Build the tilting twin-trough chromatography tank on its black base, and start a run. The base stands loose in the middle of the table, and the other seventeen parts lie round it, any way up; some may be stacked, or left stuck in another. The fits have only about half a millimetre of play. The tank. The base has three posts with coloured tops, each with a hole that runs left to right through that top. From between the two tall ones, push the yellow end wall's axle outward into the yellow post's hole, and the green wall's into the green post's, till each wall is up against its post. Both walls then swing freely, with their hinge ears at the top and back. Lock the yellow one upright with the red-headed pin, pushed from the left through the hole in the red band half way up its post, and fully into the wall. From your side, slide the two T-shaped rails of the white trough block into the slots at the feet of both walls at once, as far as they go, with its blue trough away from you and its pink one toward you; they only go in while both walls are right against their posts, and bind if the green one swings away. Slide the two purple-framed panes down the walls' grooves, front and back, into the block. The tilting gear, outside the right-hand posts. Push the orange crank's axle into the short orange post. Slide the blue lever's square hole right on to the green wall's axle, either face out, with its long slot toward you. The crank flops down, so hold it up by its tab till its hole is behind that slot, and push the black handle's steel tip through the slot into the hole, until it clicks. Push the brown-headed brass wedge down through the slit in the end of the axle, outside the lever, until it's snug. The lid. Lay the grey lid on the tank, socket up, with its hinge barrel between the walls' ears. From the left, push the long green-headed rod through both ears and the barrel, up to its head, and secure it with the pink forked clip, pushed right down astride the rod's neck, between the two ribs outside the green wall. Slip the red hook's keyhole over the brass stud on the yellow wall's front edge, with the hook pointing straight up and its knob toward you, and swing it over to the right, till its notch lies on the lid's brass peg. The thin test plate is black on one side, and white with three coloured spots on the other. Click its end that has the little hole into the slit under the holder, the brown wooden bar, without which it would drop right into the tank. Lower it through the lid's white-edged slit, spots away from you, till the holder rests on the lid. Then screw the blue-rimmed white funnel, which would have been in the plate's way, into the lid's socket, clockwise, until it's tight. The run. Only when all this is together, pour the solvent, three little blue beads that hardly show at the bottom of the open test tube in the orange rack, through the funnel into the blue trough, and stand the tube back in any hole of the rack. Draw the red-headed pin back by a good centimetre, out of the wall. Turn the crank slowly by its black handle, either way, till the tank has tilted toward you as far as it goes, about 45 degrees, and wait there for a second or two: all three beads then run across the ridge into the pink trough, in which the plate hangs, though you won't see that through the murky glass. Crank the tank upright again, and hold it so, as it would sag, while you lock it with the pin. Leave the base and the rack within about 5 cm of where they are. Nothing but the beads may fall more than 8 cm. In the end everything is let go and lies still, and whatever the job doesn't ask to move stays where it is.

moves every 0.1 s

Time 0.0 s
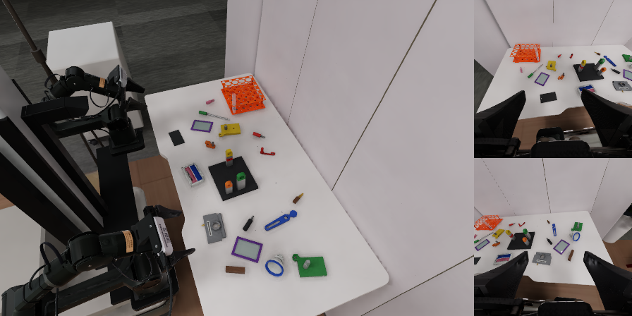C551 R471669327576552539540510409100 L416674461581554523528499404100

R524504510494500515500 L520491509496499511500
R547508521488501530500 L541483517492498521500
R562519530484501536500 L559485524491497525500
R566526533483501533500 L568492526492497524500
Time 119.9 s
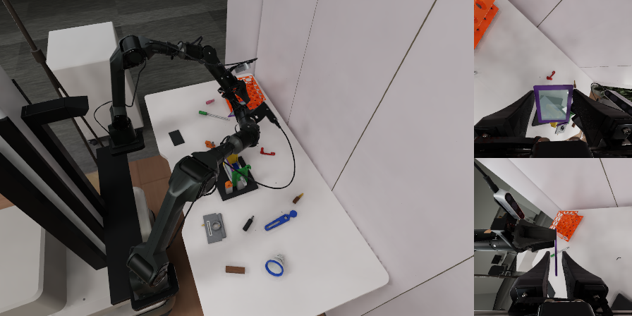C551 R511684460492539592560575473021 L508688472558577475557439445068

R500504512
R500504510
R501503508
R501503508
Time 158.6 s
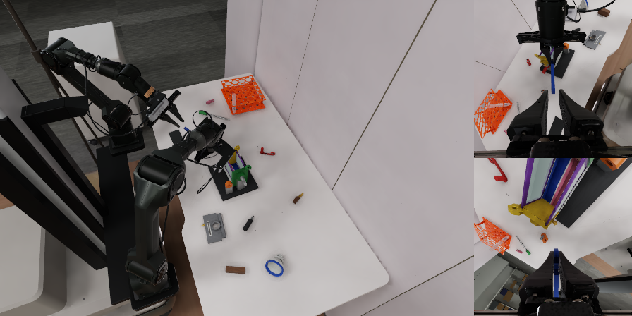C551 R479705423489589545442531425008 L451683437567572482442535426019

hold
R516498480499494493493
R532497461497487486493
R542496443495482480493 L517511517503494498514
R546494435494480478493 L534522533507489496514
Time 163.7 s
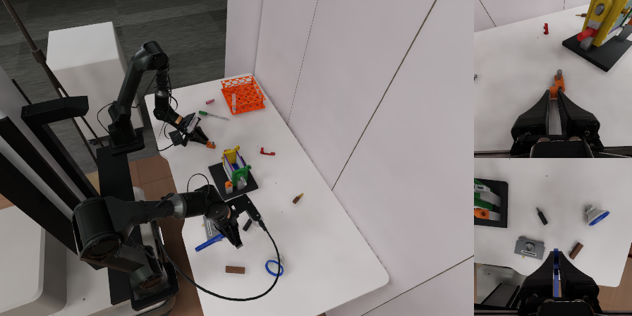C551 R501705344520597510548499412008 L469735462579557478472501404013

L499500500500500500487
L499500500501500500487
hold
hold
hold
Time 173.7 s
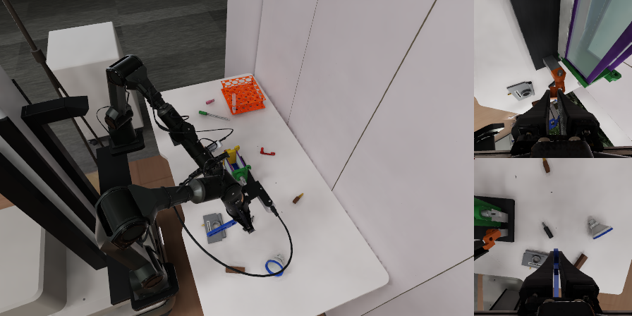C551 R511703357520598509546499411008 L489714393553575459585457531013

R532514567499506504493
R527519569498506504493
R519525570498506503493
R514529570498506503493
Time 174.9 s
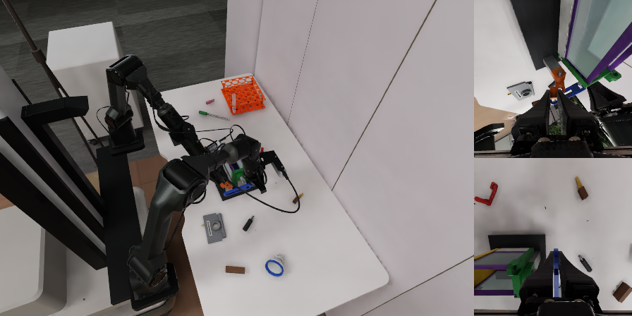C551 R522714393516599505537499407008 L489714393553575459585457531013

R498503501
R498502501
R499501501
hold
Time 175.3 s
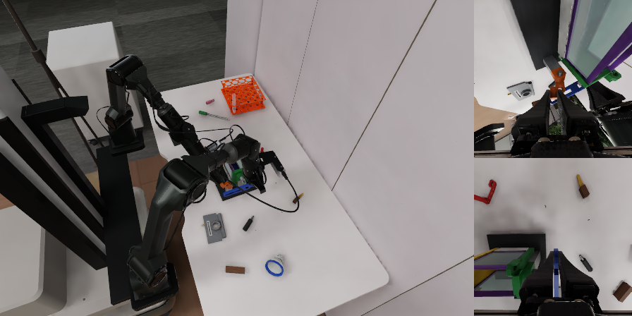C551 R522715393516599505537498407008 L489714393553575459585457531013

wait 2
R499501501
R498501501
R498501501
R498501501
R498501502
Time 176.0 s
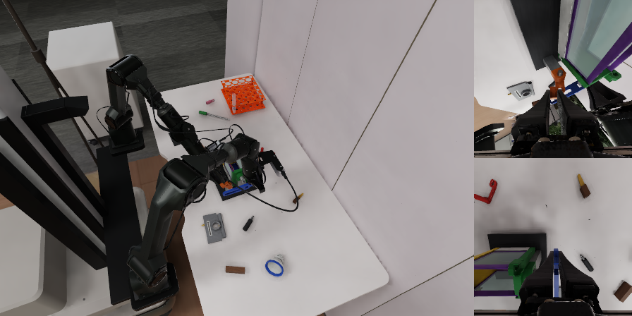C551 R521715394516599505537498407008 L489714393553575459585457531013

R498501502
R498500504
R498500505
R499500503
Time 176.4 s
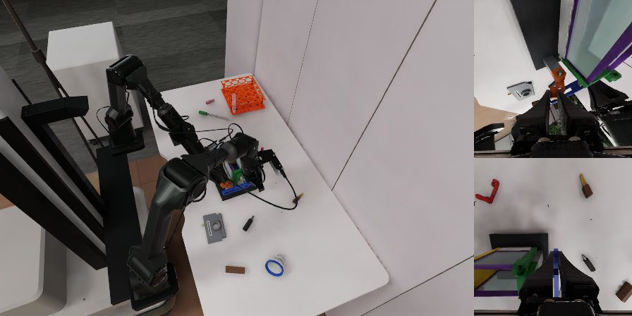C551 R521715395516599505537498407008 L489714393553575459585457531013

hold
hold
hold
R499500503
R498500505
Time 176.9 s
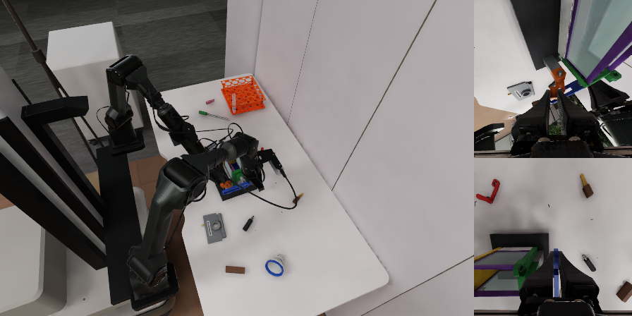C551 R520715396516599504537498407008 L489714393553575459585457531013

R496500508
R496500509
R496500508500501501493
R496500508
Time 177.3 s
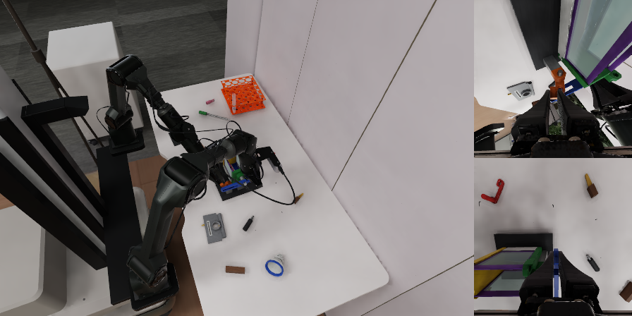C551 R519715399516599504537498407008 L489714393553575459585457531013

R496500508
R496500507
R497500505
R499500502
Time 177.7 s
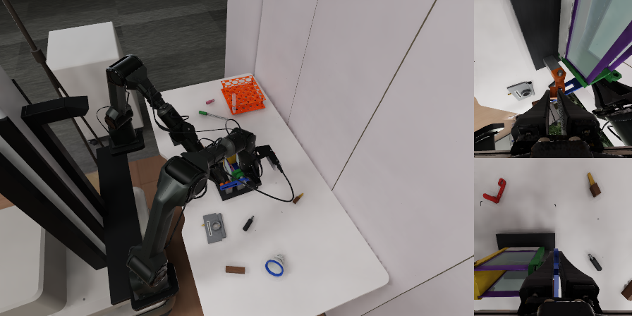C551 R519715400515599504537498407008 L489714393553575459585457531013

R498500502
R498500502
R498500502
R498500502
R498500502
R499500501
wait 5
R499500501500500501514
R499500501500500501509
R499500501500500501506
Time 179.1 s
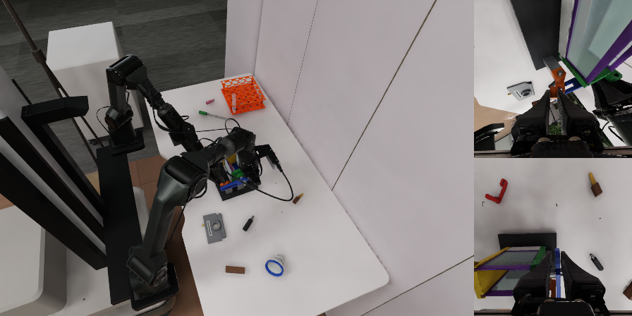C551 R518715401515599504536498407017 L489714393553575459585457531013

hold
R501501498
R501501498
R500494498
R499488498
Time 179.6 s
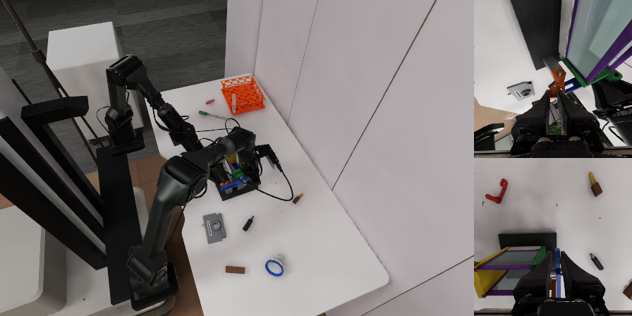C551 R518715401515599504536498407017 L489714393553575459585457531013

R498478497
R497470497
R498474498
R500482499
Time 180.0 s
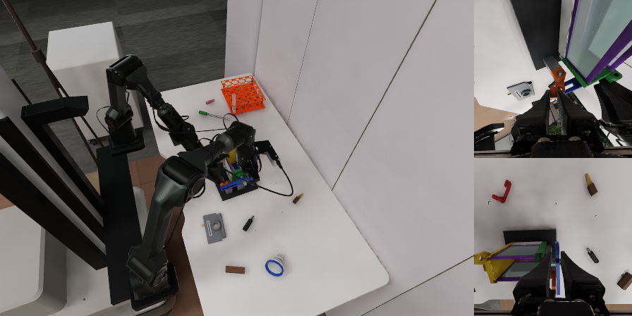C551 R517709400513599503535498407017 L489714393553575459585457531013

R501490499
R502493499
R502493499
R502493499
R502494499
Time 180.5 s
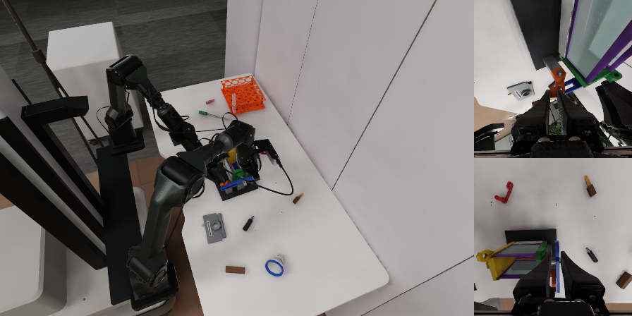C551 R517708400514599504536499407017 L489714393553575459585457531013

R502496499
R501498499
hold
hold
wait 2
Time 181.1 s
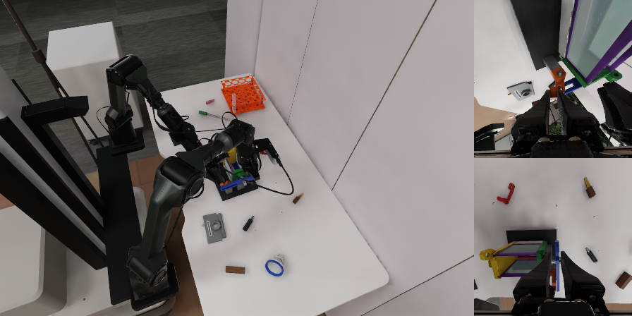C551 R517707400514599504536499407017 L489714393553575459585457531013

R506490488507488497520
R511480476515476494520
R512489462518467491510
R512503454517465488500
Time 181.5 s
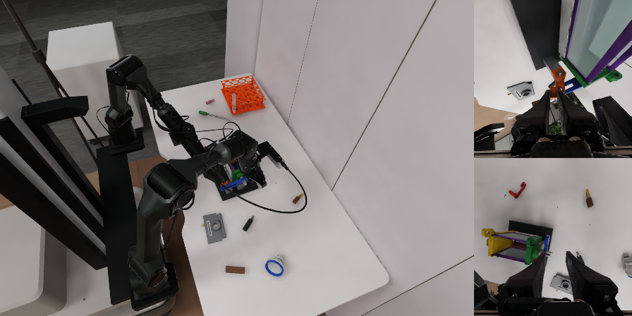C551 R518702391515597520559507420036 L489714393553575459585457531013

R505523451511470487500
R501534451506476487500
R497540452501482489500
R494542452498486491500
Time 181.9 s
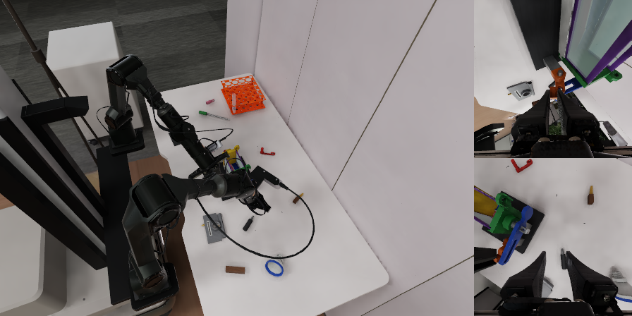C551 R516713374517594530580505440036 L489714393553575459585457531013

R489543454496490494500
R485545455494492497500
R491530471496496498500
R497516485
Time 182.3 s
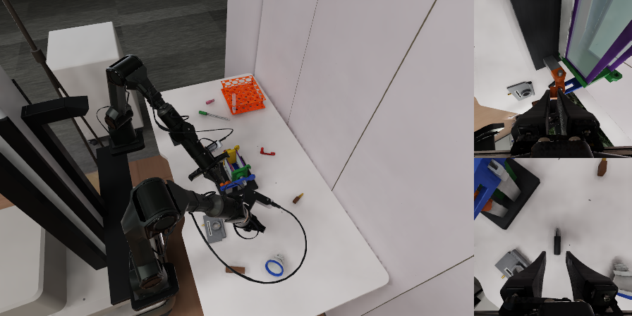C551 R511724362517594528586499449036 L489714393553575459585457531013

R502507495
R502505498
R501505498
R501506497
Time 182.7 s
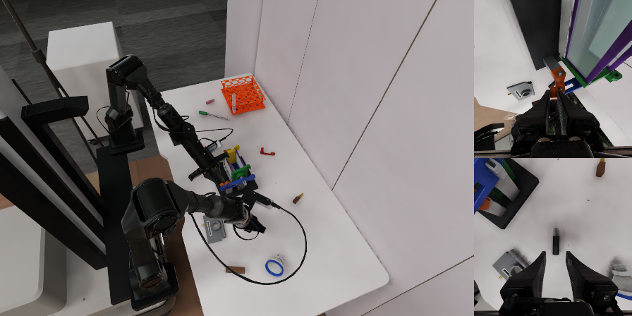C551 R512724362518594528586499449036 L489714393553575459585457531013

R500505498
R499504498
R499502499
hold
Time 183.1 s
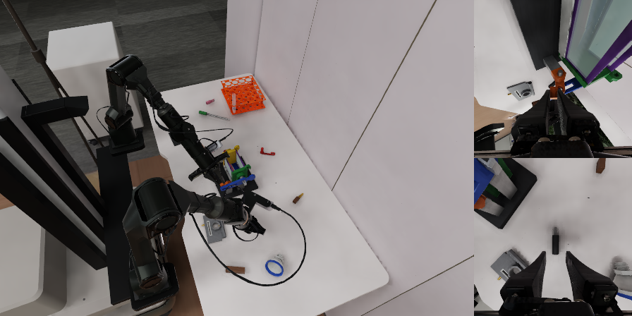C551 R512725361518594528585499448036 L489714393553575459585457531013

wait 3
R502507503
R503513505
R504516507
R504513507
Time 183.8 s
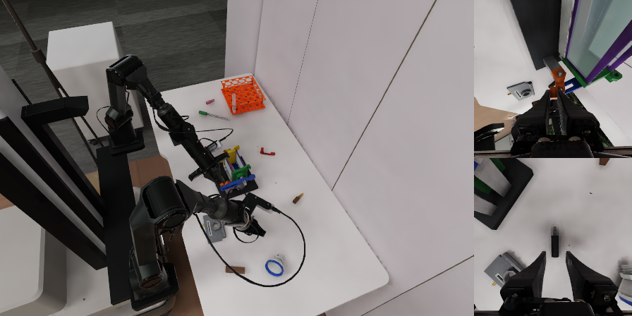C551 R512730362518595527584499446036 L489714393553575459585457531013

R504510507
R503505507
R502504507
R503504507
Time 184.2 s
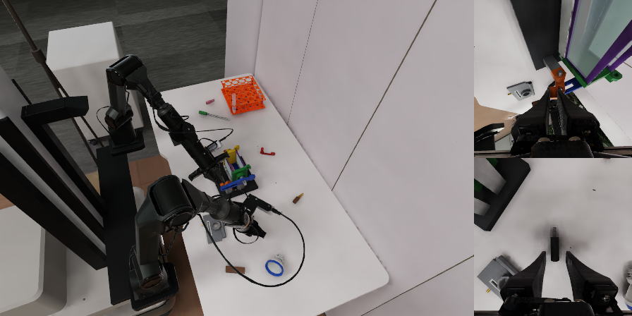C551 R513733362518595527584500446036 L489714393553575459585457531013

R503505508
R504506508
R504503508
R503500507
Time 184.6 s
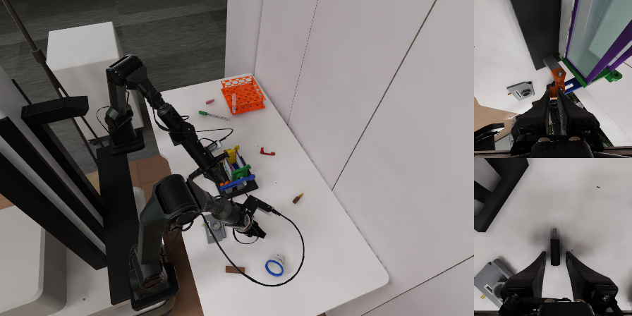C551 R513736363518595526584500446036 L489714393553575459585457531013

R503497506
R503497506
R502497505
R502497505
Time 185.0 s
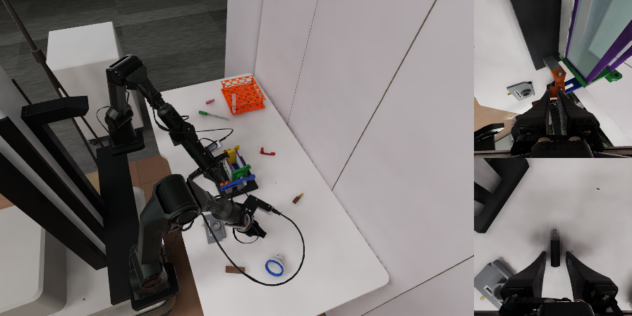C551 R513735363518595527584499446036 L489714393553575459585457531013

R502498504
R501498503
R501499502
hold
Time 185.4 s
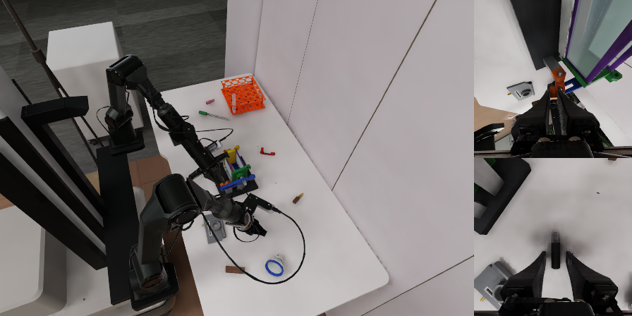C551 R514735364518594527585499447036 L489714393553575459585457531013

R500499500500500500464
R499500500500500500464
R499500500500500500479
R499500499500500500486
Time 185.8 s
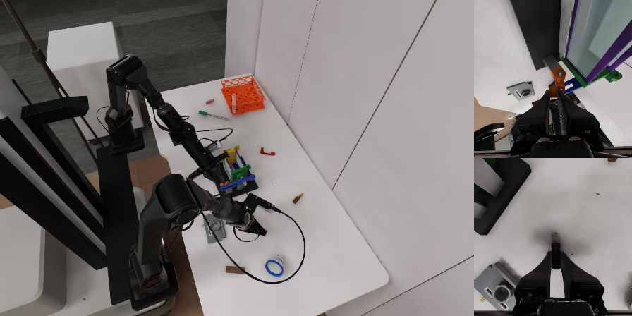C551 R514735364519594527585499447015 L489714393553575459585457531013

R499500499500500500486
R500500499500500500486
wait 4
R499490499
R499480500
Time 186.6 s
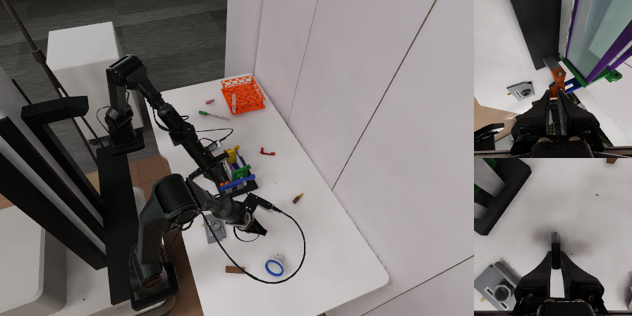C551 R514734364519594527585498447015 L489714393553575459585457531013

R494474506500490496490
R489473513499478491490
R485474521499467486490
R481476523498461483490
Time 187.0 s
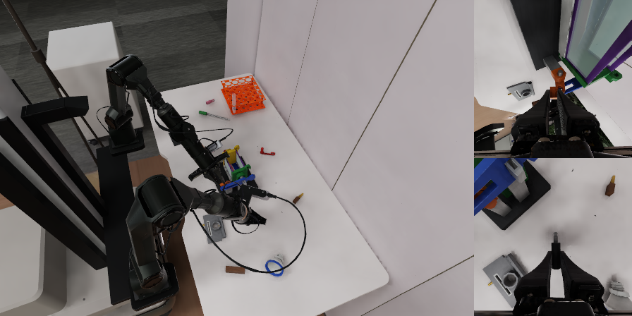C551 R511725369522592532594488468015 L489714393553575459585457531013

R479478523498459481490
R479478523498459480490
R480478522498459478490
R481477520498460477490
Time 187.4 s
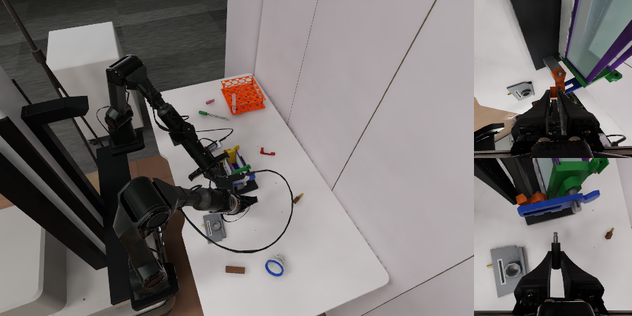C551 R504719376524588540595470508015 L489714393553575459585457531013

R484483519499472483490
R488489518499483490490
R493495512500493496490
R498497507500498498490
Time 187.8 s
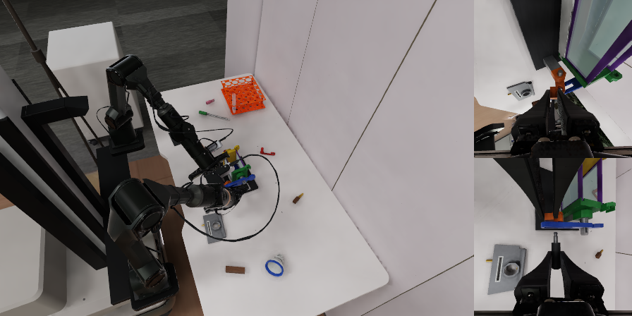C551 R498716381525586545585458532015 L489714393553575459585457531013

R501496504
R502496503
R502497502
R502496503
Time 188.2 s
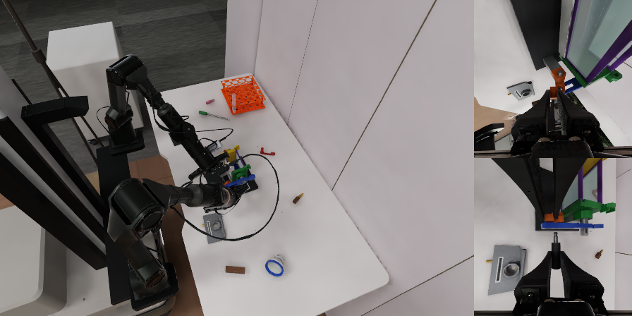C551 R498716381525586545585458532015 L489714393553575459585457531013

R502496503
R502497502
R501498501
hold
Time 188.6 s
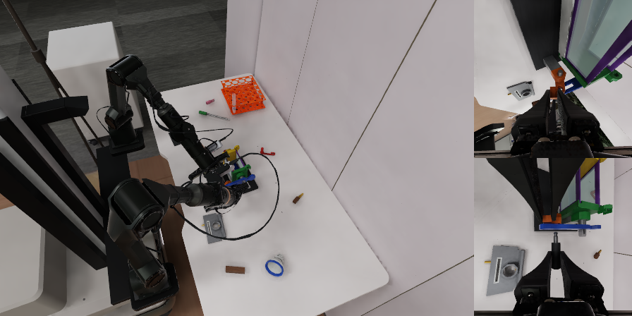C551 R498715382526585545585457532015 L489714393553575459585457531013

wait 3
R499499501
R499498501
R499498502
R499500501
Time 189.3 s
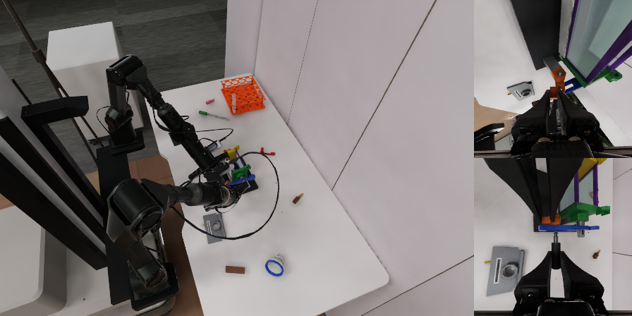C551 R498715382526585546584457532015 L489714393553575459585457531013

R498500502
R498501503
R497501505
R497501507
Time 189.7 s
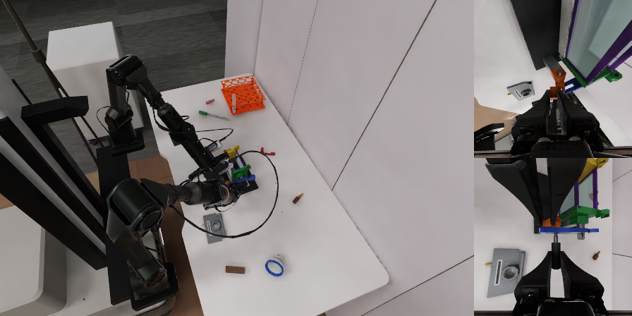C551 R497714383526585546584457532015 L489714393553575459585457531013

R498502505
R499502502
R500503500
R500504500
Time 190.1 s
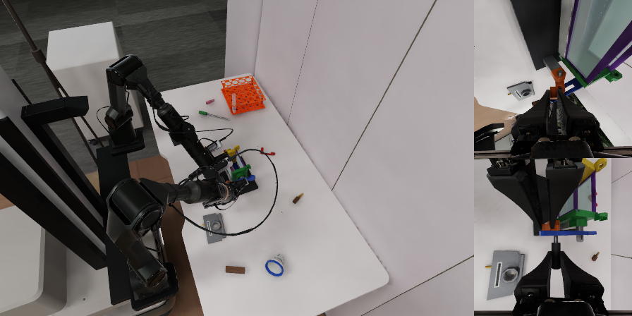C551 R497714384527585546584456531015 L489714393553575459585457531013

R500504500
R499504500
R499503500
R500503500
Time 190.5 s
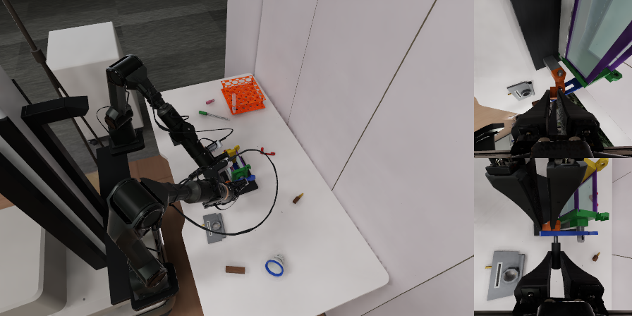C551 R497714384526585546584457532015 L489714393553575459585457531013

R500502499
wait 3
R500500500
R500499501
R499499503
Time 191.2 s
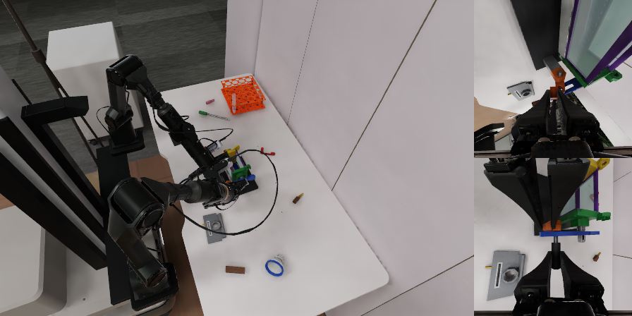C551 R497715384526585545584457532015 L489714393553575459585457531013

R499499505
R497499508
R497499509
R497499509
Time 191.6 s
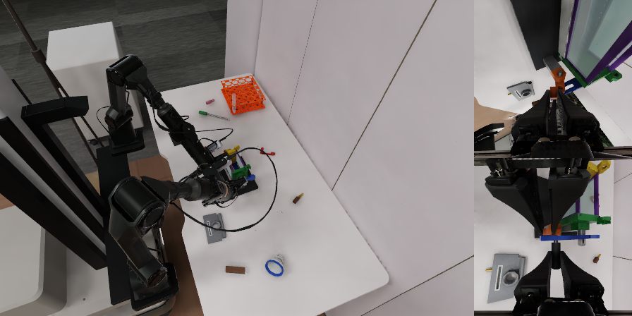C551 R496715386526585545584457532015 L489714393553575459585457531013

R498498509
R498498508
R498498506
R499499503
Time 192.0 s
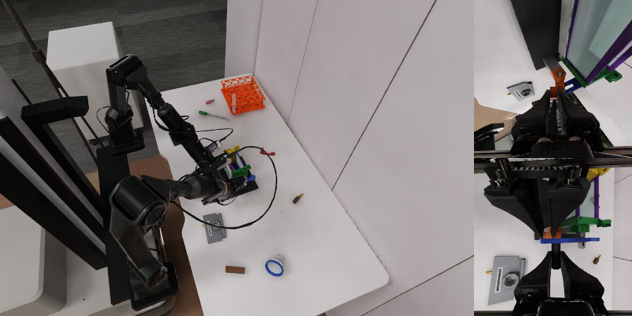C551 R496715387526586545585457532015 L489714393553575459585457531013

R500498503
R500498504
R499499503
R499498503
R500498503
R500499503
